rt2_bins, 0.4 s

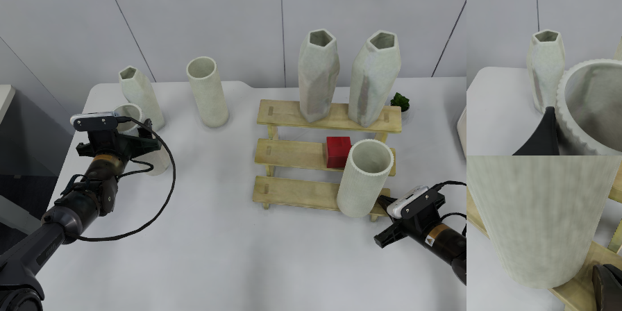R 344 -190 65, 71 51 -49, 60 -80 2, 0. L 429 344 244, 91 8 -40, 8 -100 0, 74. Camera 5 -2 862, 49 17 -86, 8 -99 -14

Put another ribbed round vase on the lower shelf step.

0 128 128 128 128 128 128 255 117 93 132 128 127 107 170
